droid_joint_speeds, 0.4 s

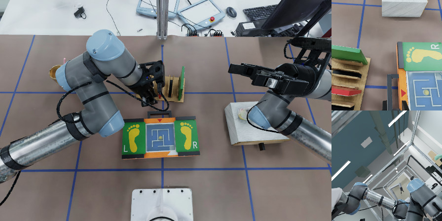R joints 49 -68 97 38 113 84, 390 -175 515, -1 97 23, 74 16 -65, 87. L joints -40 -134 -95 -102 -127 16, 468 26 217, -3 -35 -94, -100 -3 4, 26. Camera 191 -3 820, 35 -2 -94, -2 -100 2

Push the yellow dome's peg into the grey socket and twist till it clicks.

done
